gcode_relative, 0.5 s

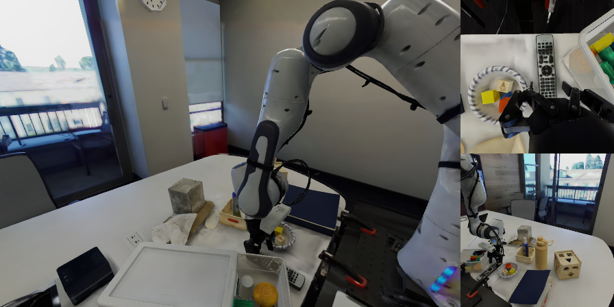R 396 76 37, -33 0 -95, 4 100 -1, 77. Camera 163 539 625, 60 -72 -36, -77 -63 -2

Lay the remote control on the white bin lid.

G91 G1 X-6.2 Y-2.1 Z-0.5 A-0.3 B0.4 C0.0 S70.5
